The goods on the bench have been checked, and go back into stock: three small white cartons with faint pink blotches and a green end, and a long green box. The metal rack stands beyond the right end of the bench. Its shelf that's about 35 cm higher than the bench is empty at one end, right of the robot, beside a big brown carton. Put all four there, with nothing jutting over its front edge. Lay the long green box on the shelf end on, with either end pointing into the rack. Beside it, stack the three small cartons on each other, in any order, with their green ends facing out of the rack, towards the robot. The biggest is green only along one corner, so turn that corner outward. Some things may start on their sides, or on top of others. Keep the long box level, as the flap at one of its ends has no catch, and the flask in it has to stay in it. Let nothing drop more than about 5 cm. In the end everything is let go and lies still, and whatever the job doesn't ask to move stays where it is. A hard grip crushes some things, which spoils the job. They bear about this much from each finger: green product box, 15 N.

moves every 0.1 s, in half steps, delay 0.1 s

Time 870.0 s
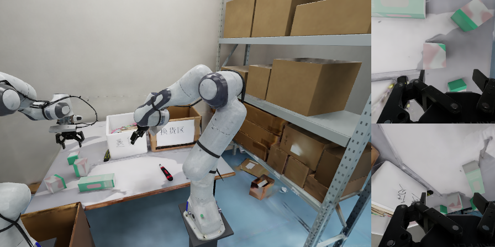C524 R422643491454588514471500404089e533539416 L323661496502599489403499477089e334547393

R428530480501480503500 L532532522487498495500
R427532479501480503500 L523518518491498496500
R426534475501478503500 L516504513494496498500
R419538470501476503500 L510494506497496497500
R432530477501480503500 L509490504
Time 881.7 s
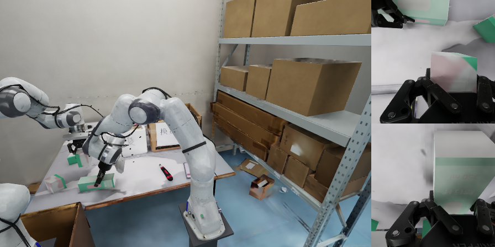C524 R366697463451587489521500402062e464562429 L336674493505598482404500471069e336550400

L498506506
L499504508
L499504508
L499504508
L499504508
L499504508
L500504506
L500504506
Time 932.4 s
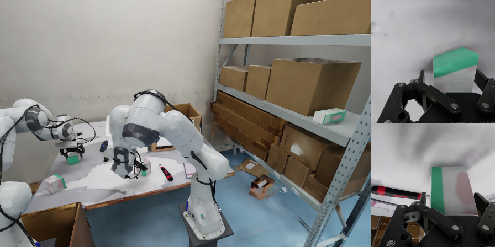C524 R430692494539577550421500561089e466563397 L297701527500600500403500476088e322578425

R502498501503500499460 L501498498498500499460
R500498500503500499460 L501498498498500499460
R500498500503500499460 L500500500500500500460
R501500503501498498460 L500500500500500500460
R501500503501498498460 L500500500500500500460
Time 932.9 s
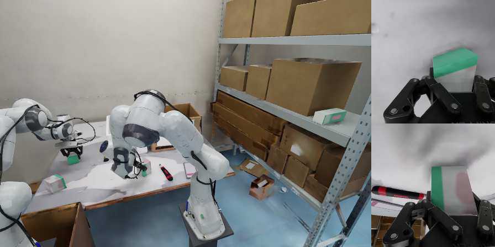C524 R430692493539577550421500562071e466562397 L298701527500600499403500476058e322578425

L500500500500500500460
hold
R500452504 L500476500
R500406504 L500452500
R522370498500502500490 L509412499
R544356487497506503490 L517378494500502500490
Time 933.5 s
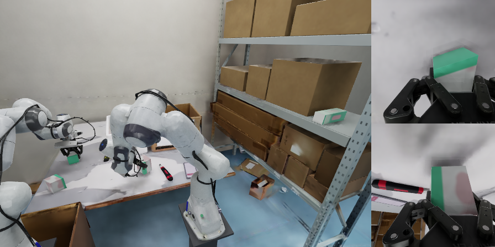C524 R431682496541574553422498562071e471560396 L297698528500600499403500476058e322577425

R551396480490506504490e610422510 L527390487
R549448475488506504490e583444514 L531418482
R537488478488502502490 L530454480499504502490
R525496491494498498490 L527482476
R520492499 L527492476
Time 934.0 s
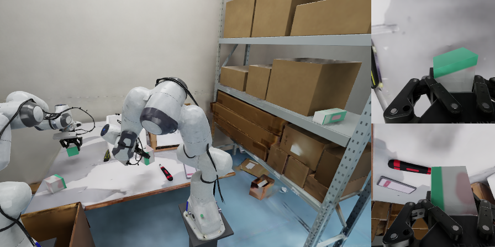C524 R439669492541577548425498566071e485550395 L301684528501600500402501478058e324571421

R516488502499498497490 L524492477
R514486502 L523486479
R510488502 L518482481
R506492502 L513482484
R501494503 L509484484
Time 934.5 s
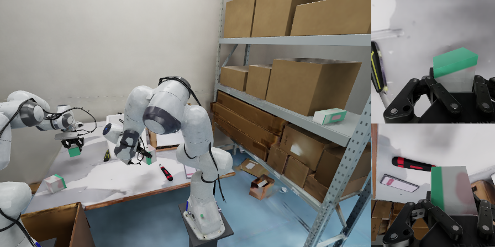C524 R441667492542577548426498567071e487549394 L304684527501600499402501479058e325570420

R501496503 L507486483
R499496504 L507488483
L507488483
L505490487
L502492490
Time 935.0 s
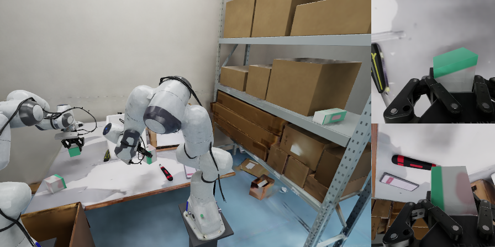C524 R441666493542576549425499566071e488549394 L305683526501600499402501480058e325569419

L497496497
L494500500
L494504504
L496504505
L498504506
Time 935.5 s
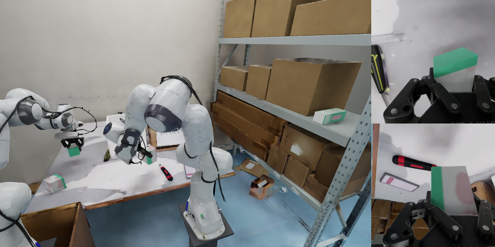C524 R441667492542577548425500566071e488548395 L305682524500600499402499479058e326567418

L498504506
L500504506
L500504504
L500504504
L500504504
L499504504
R523490507500504500490 L522502498501504498490
R544478513500506500490 L546500493501506498490
R568466519500510500490 L572498486500508500490
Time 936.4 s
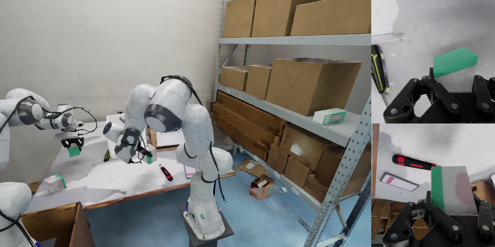C524 R443665493543577548426500567071e490548395 L306683525499600499402499479058e327567418

R583462518500510500490 L593496477500510500490
R586464515502510501490 L598490471500510500490
R589464514502512501490 L599482462501510498490
R591460515504512500490 L594478458501508498490
R594452518507512499490 L591476455501508498490
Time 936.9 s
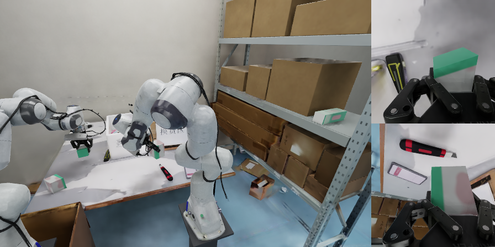C524 R457659498546579541431502572071e496546394 L324684523499600500401499486058e332565417

R576456514509508499490 L570478461500506500490
R577452512509510499490 L570480461500508500490
R581450509509510499490 L575482463500508500490
R589446510508512501490 L585484461501510498490
R574454504507510503490 L572484466501508498490
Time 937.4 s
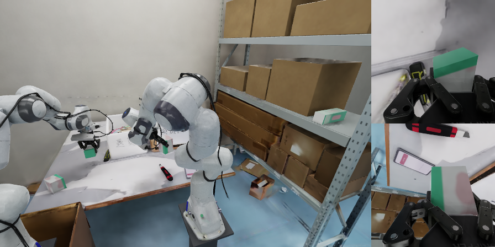C524 R471652503550577539436503577071e500546390 L339682519499600500400499491058e337561414

R576454505507512503490 L573482465500508500490
R578454504507512503490 L575482463500508500490
R587450505506514502490 L584480463500508500490
R573458501506510502490 L570482466500506500490
R573456501505510504490 L572482466500506500490
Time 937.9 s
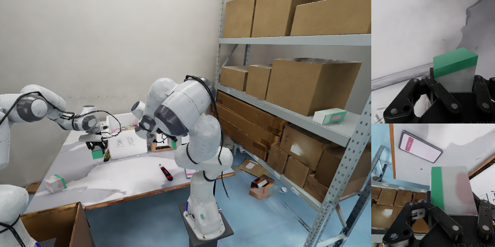C524 R484644506553577536441503581071e502548385 L354682515499600499400499496058e341559412

R576456503507510505490 L573482465500508500490
R586452507507512503490 L581482464500508500490
R572458503506510502490 L567482467500508500490
R576456505506512500490 L569482468500508500490
R579454506506512500490 L572482466501508498490
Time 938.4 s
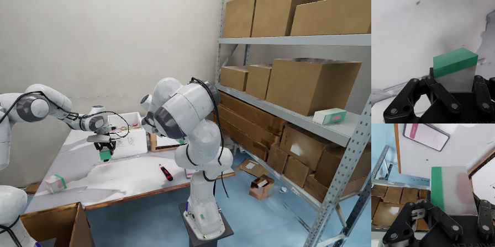C524 R496638509554578532447502585071e502549381 L369681512499600499400499500058e346558410

R589448510506512500490 L581482466500508500490
R577454507506510500490 L565482468500506500490
R581452507507510499490 L569482468500508500490
R584450506508510497490 L572480466500508500490
R592444507508512497490 L579480465500508500490
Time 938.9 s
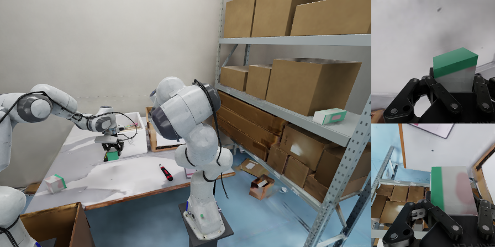C524 R510632511555579528453502588071e501550380 L383680508500600500400500505058e350558409

R576452503508508497490 L565480468500506500490
R577450501506510496490 L568480469500508500490
R579446502506510496490 L570480470500508500490
R587440503506512496490 L579480469500510500490
R573446501506508496490 L566480475499508502490
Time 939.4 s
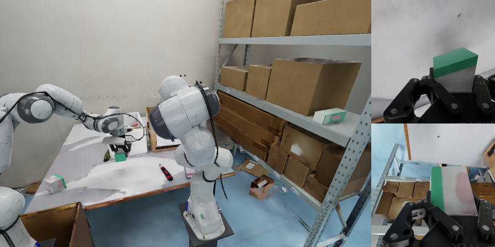C524 R524625513558578524460502592071e500551380 L398680503500600500401500510058e354558408

R574446499505510498490 L572482477497508501490
R575446496505510498490 L574484478497508501490
R584442495506512496490 L583488477497508501490
R571450496506508496490 L568492482497506501490
R572448492506510496490 L569502483495506502490
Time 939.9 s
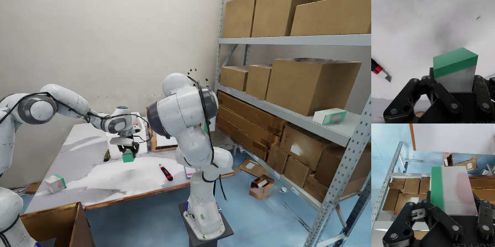C524 R539618514559578520467501594071e498550381 L413677499500600502401500516058e358558407

R573448491506510496490 L573510484495506502490
R582444488505512498490 L580516483495508502490
R569450489505508498490 L568514486496506500490
R570450487503508497490 L556528490496506500490
R572450486504510495490 L541540495496504500490
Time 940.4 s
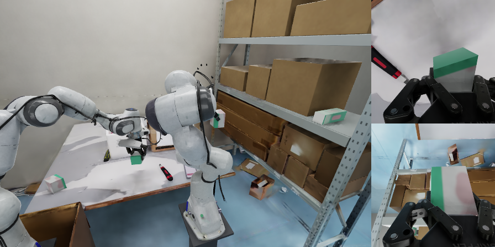C524 R552611513560578516474501596071e497550383 L426680495500600501402500520058e363561408

R580448485504512495490 L534550496
R565456489503510497490 L528544500
R565456488503508497490 L522546505
R570456487503510499490 L515546506
R577452486503510499490 L510548508
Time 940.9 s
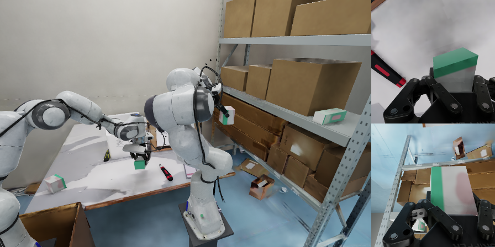C524 R566605510562577512481500598071e495550385 L429689494499600500402500521058e366566412

R564460491503508499490 L508540507
R566462492501508498490 L507536509
R568464491501510498490 L507532509
R578460488500512500490 L505532509
R567466495500508500490 L505524509
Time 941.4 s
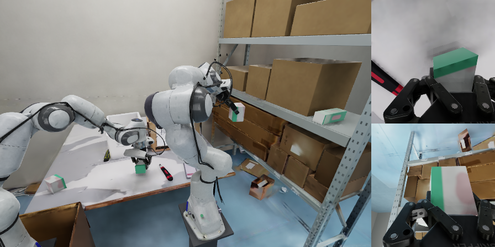C524 R579598505564577508488500599071e495549387 L429697494500600500402500521058e367569414

R569466494500508500490 L505520509
R570466492500510500490 L505516509
R579462486500510500490 L505514509
R564466491500508500490 L506512507
R567466490501508498490 L506508507
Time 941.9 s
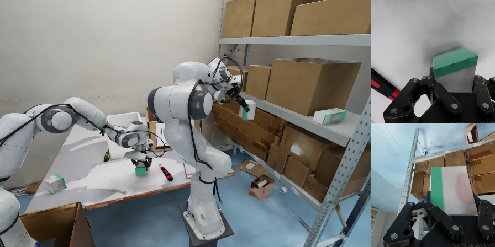C524 R593592500563577503495500600071e496547391 L429701494500600499402500521058e368571416

R570466487501510498490 L506504507
R577462481501510498490 L505500509
R564468487500508500490 L505498509
R568466486500508500490 L504498506
R570466487500508500490 L503500503
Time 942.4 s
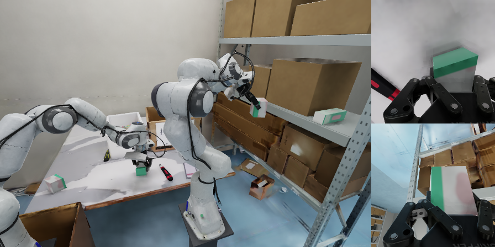C524 R606587495563577498502500600071e498545395 L430701495500600500402500521058e368572416

R578464482501510498490
R565470489501508498490
R569470489501508498490
R574468489501508498490
R583466486501510498490
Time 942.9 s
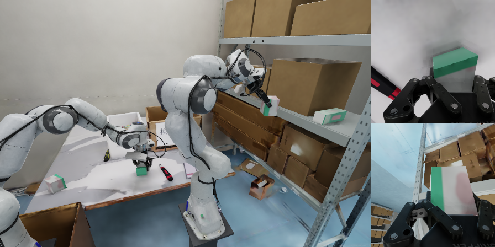C524 R618582489563577494510500600071e501543400 L430701495500600500402500521058e368572416

R570470492501508498490
R574472493500508500490
R576472494500508500490
R586470489501508498490
R573474495501506498490
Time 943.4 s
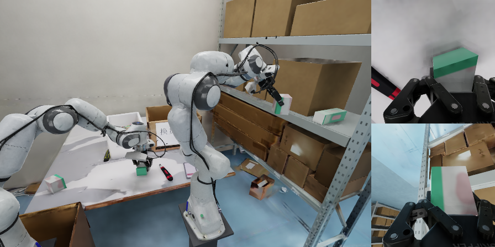C524 R632578483562577489517500599071e507541405 L430701495500600500402500521058e368572416

R577474497501508498490
R581474498501508498490
R590472495501508498490
R576478498501506498490
R582480501501508498490
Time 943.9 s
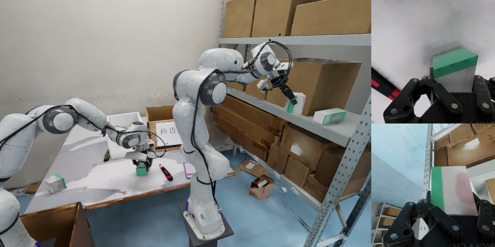C524 R646575478561577485524500597071e514539411 L430701495500600500402500521058e368572416

R585482502501508498490
R594480501501508498490
R580482504501506498490
R584486506501506498490
R587490509501508498490
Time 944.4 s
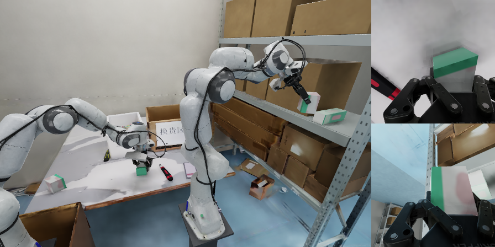C524 R661574474560577481530501595071e523538418 L430701495500600500402500521058e368572416

R596492508501508498490
R582492511501506498490
R586498515503506499490
R589504519503506499490
R595506521503508499490
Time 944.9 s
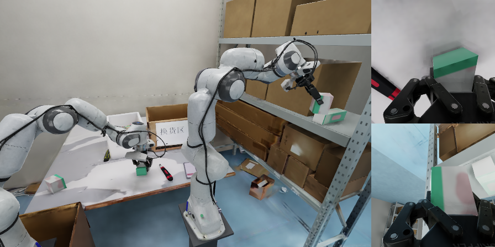C524 R675574472560577476536501593071e534540425 L430701495500600500402500521058e368572416

R579506523504506500490
R584512527504506500490
R587516531506506500490
R592520533506508500490
R578518531508506501490
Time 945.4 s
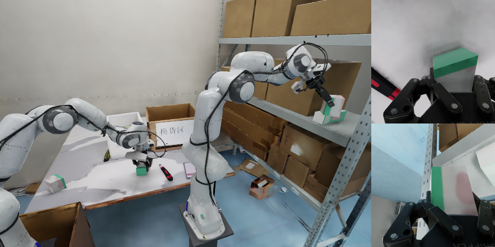C524 R690577472559576471541503591071e547544433 L430701495500600500402500521058e368572416

R583522536508506501490
R585524536510506502490e582556559
R593526537511508500490e589568562
R575518539509504499490
R575524543506502500490
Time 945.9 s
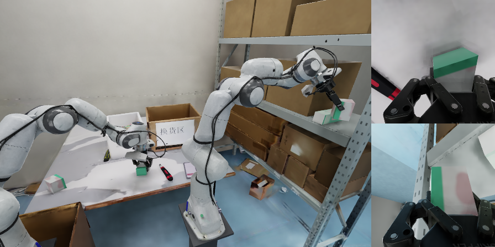C524 R705583472557576468547503588071e560552440 L430701495500600500402500521058e368572416

R575530545508502501490
R572530542508502501490
R561542535509502499490
R546550531509500499490
R532550528511498500490
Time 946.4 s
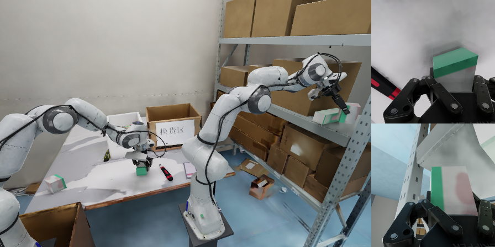C524 R715590474555575464550504587071e570562447 L430701495500600500402500521058e368572416

R519532527511498500490
R513524527513498499490
R510520528514498497490
R508522527515498495490
R508526527515498495490
